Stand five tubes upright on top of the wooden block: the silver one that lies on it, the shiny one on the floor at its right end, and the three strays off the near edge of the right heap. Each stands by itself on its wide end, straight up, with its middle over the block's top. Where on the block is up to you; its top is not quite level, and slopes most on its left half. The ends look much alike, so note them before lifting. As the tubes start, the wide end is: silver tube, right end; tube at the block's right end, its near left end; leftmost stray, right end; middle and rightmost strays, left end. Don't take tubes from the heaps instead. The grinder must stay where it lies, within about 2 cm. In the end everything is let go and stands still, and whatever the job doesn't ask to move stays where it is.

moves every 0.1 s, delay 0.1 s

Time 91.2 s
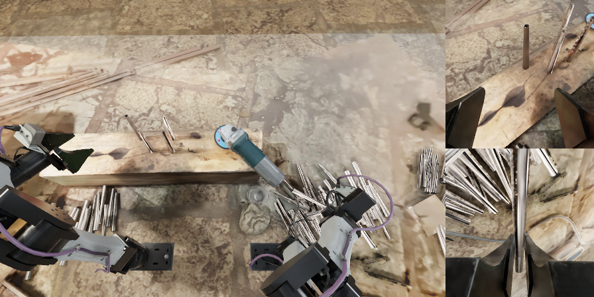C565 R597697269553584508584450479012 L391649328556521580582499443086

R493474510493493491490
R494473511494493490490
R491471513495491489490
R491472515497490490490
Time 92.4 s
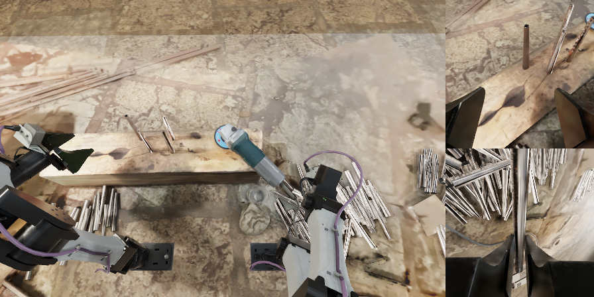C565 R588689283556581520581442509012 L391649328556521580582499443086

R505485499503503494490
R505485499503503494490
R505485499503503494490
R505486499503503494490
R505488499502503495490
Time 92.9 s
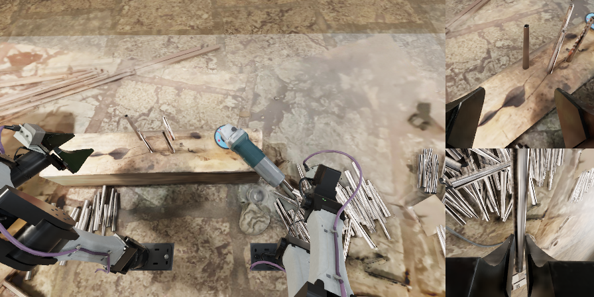C565 R589687283558579521579440508012 L391649328556521580582499443086

R504493499501503497490
R502497499
hold
hold
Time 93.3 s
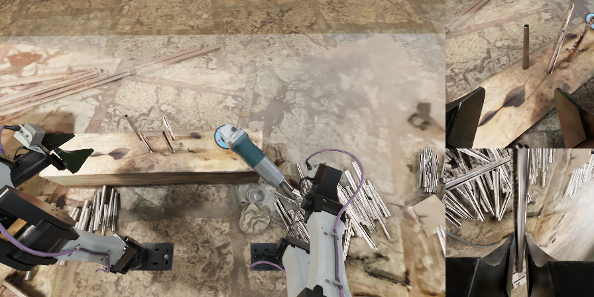C565 R590685283561577520578437505012 L391649328556521580582499443086

hold
hold
R492494504496495498490
R485487508491490495490
R479482516490486493490
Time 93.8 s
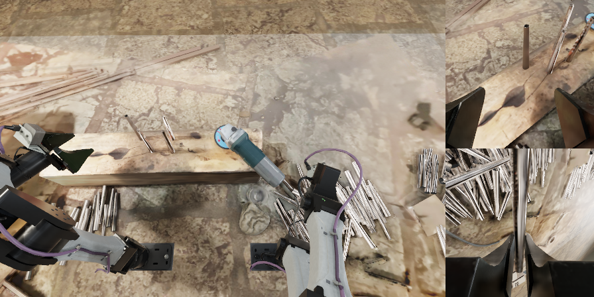C565 R587683285561576522576436511012 L391649328556521580582499443086

R478481517490485493490
R478483516490485492490
R478483515490485492490
R476482515490485491490
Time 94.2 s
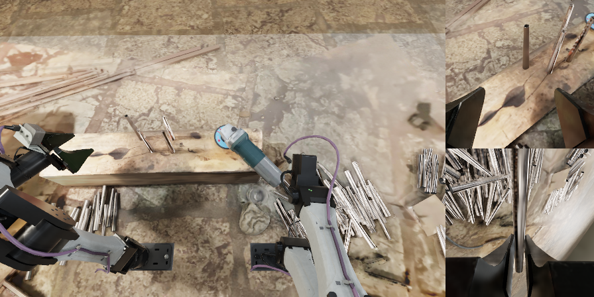C565 R578676294561573531566432531012 L391649328556521580582499443086

R476481515490484490490
R482486510492488491490
R482487509492488490490
R480486510492487489490
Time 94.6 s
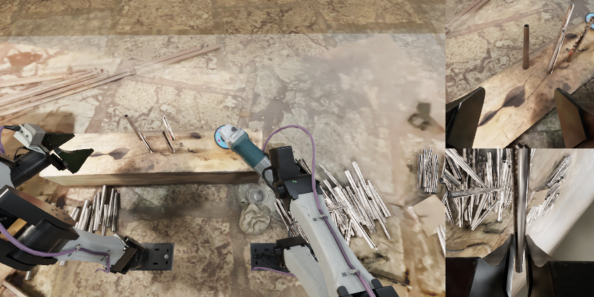C565 R569670301560570539554429544012 L391649328556521580582499443086

R482488509492488491490
R480486510493487490490
R478485511493486489490
R480488509492487489490
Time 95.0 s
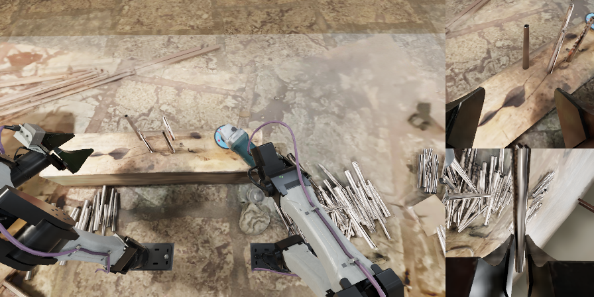C565 R560665307557567547540427555012 L391649328556521580582499443086

R479488510492486489490
R477487510492485487490
R480489509492486488490
R477489510492485487490
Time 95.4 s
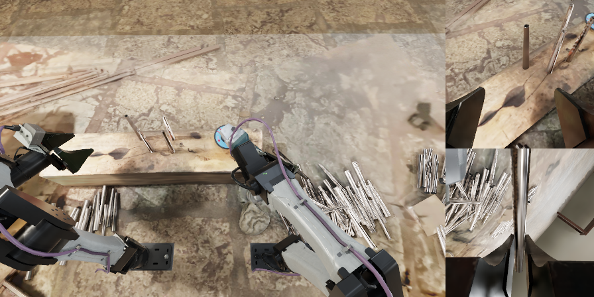C565 R550660312553565555526426562012 L391649328556521580582499443086

R476489510491484485490
R477490509492485486490
R475490509492485485490
R474490510492484484490
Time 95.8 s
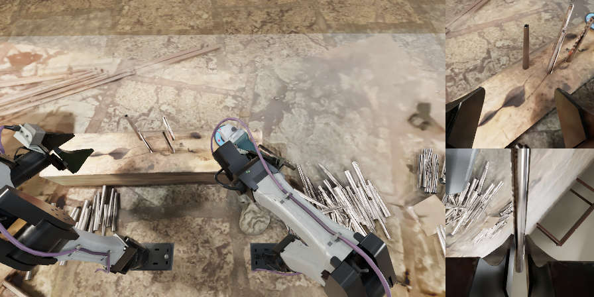C565 R540656315549563561511427567012 L391649328556521580582499443086

R475492509492485485490
R474493509492485484490
R472493510492484483490
R473494509492485483490
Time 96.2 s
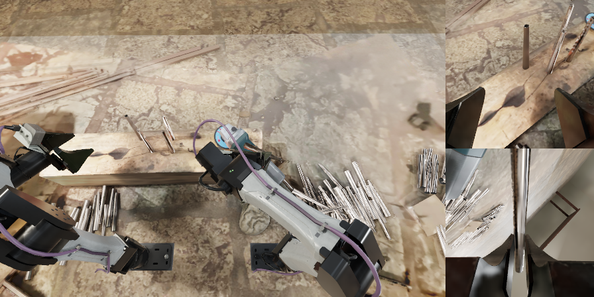C565 R529653319544561566492429570012 L391649328556521580582499443086

R470495510492485482490
R469496510493484481490
R472498509493486482490
R470500508493485481490
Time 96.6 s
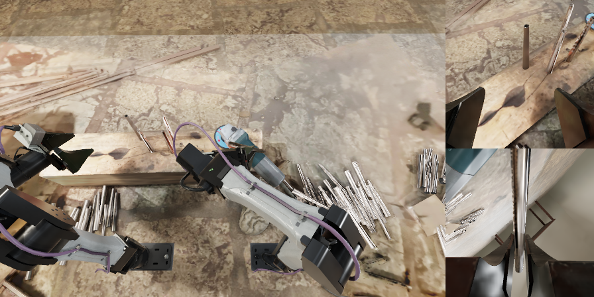C565 R518651322540559570476433570012 L391649328556521580582499443086

R468500510493485481490
R469501509494485481490
R467503509494485481490
R465504509494485480490
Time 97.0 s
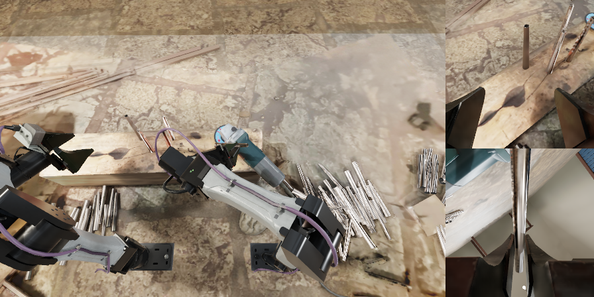C565 R505651325535558574456440567012 L391649328556521580582499443086

R466504509494486481490
R465506508494485481490
R464507508494485480490
R466508508495486481490
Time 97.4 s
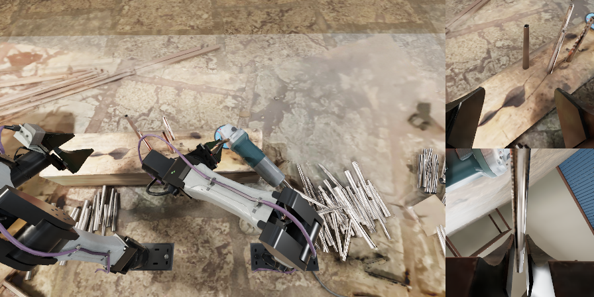C565 R492651327530557577440449562012 L391649328556521580582499443086

R464510507495485481490
R463511506495484480490
R464510507496485481490
R461512507496485481490
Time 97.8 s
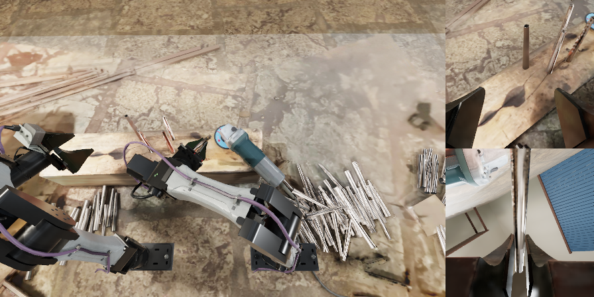C565 R481652328527556578427459555012 L391649328556521580582499443086

R460514506497484480490
R464514506497486482490
R464515505497485481490
R462515506497485481490
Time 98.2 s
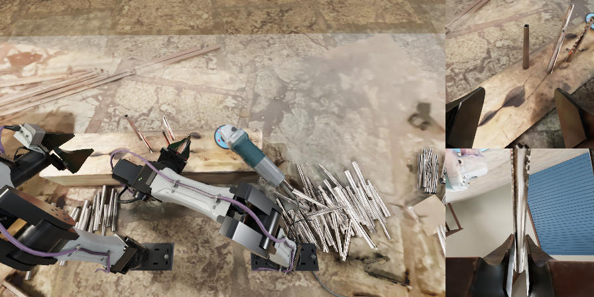C565 R467655329522555580414472543012 L391649328556521580582499443086

R459517505497484479490
R457520504498483479490
R461527503498484480490
R467531503499487483490
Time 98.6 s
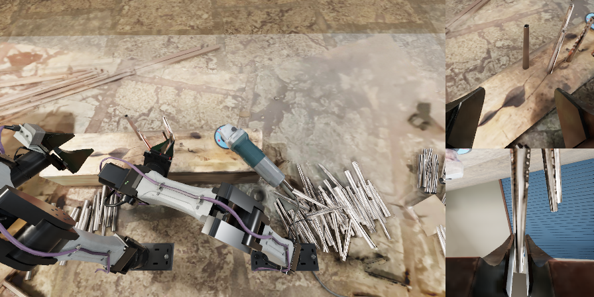C565 R454658329517555582405485529012 L391649328556521580582499443086

R472530504500490486490
R476527504500492488490
R481522503501493491490
R489520503501495492490
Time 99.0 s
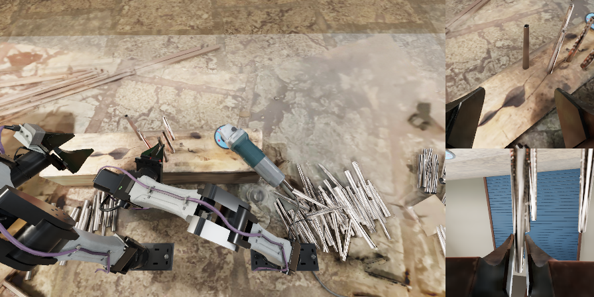C565 R446665329514554583402494521012 L391649328556521580582499443086

R496520502500497492490
R499522502500498492490
R500525502500499493490
R501525502500499493490
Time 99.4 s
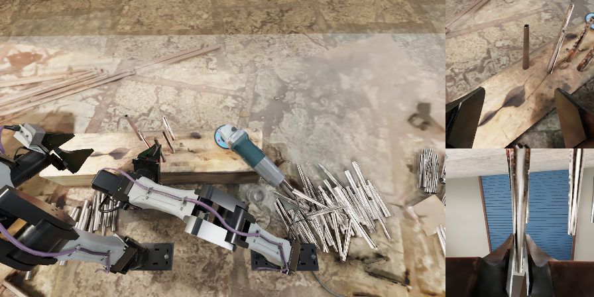C565 R445665330512554583402494519012 L391649328556521580582499443086

R502525501500499493490
R503525501500499492490
R504527501500499492490
R505528500499499491490
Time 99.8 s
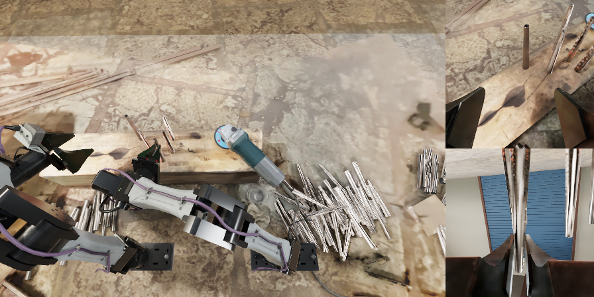C565 R444666330512553584402492518012 L391649328556521580582499443086

R506528500499499491490
R506526500499499491490
R505524500499500491490
R505522500499500492490
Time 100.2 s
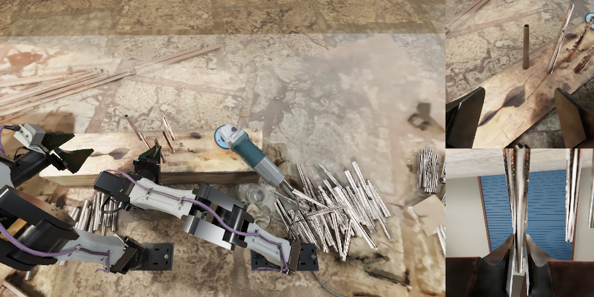C565 R444668330512553584402493518012 L391649328556521580582499443086

R505521500499500492490
R504519500500499493490
R505516500500499493490
R504512500500500495490
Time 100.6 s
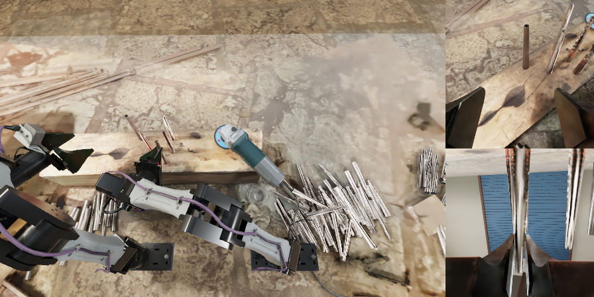C565 R445672330514553583402498518012 L391649328556521580582499443086

R501506501
hold
hold
hold
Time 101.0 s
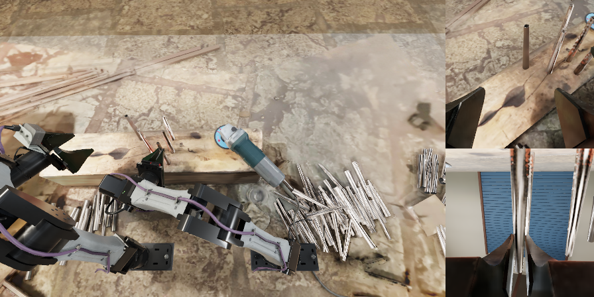C565 R446673330516552584402500518012 L391649328556521580582499443086

hold
R499503500
R499504500
R499504500499500500537
R499504500499499500537
R499503500498499500528
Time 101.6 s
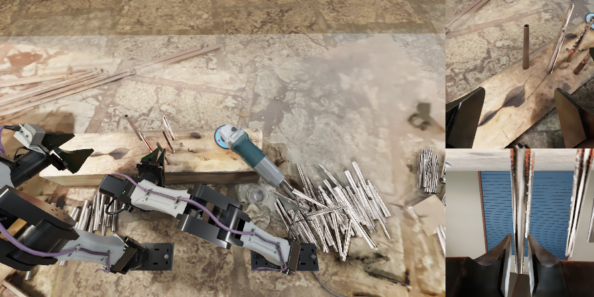C565 R446674330516552584402501518047 L391649328556521580582499443086

hold
hold
hold
hold
R503490482499502501500
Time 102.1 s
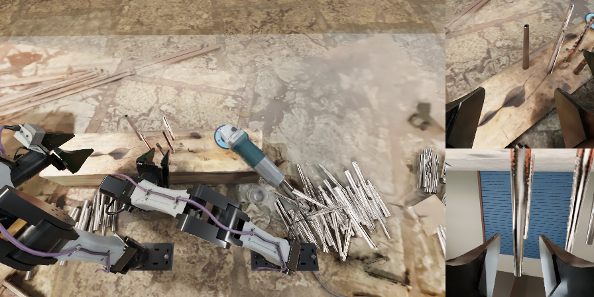C565 R445674330516552584402501518048 L391649328556521580582499443086

R507479465500505500500
R509466459500502501500
R510455461500499501500
R518454475
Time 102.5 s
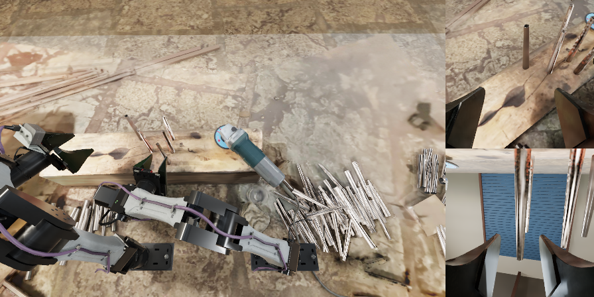C565 R444672319515553583401502516048 L391649328556521580582499443086

R524453487
R521465494501502502500
R517478496
R513486498
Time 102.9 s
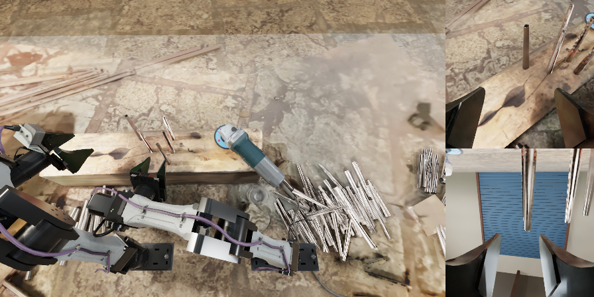C565 R447663317514553583401500516048 L391649328556521580582499443086

R511487498
R510486498
R510486498
R509487499
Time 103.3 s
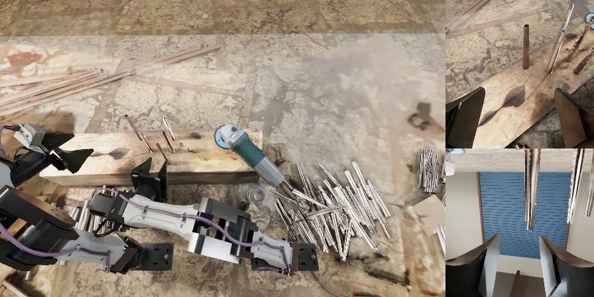C565 R449663316515554583401501516048 L391649328556521580582499443086

R506489500
R503494500
hold
hold
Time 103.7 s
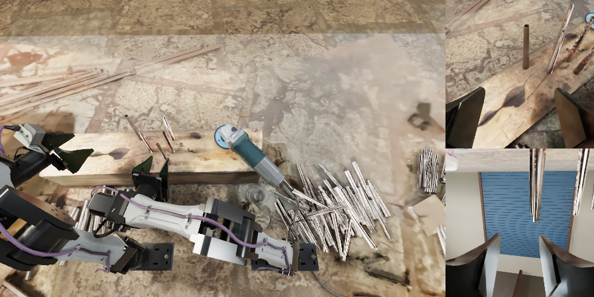C565 R450660316514554583401500517048 L391649328556521580582499443086

hold
hold
hold
hold
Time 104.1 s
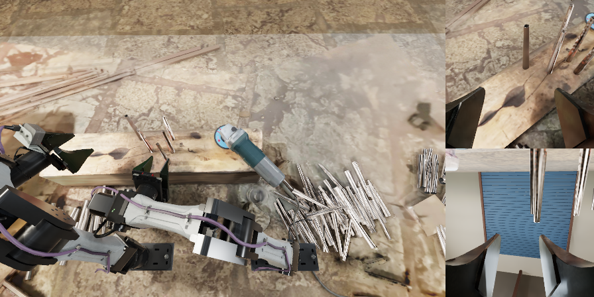C565 R450660316515554583402500517048 L391649328556521580582499443086

hold
hold
hold
hold
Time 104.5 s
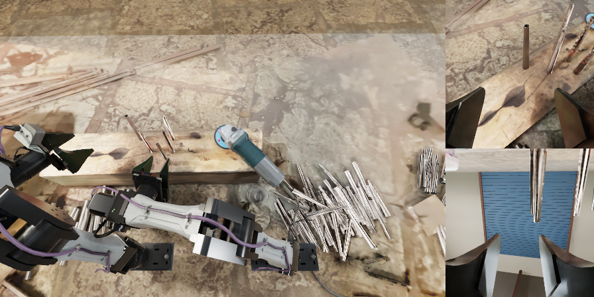C565 R450660316515553583402500517048 L391649328556521580582499443086

hold
hold
hold
hold
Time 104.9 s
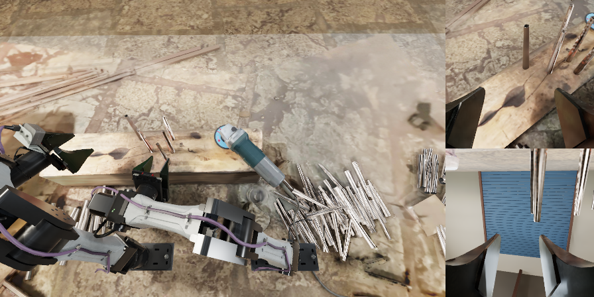C565 R450660316515553583402500517048 L391649328556521580582499443086

done
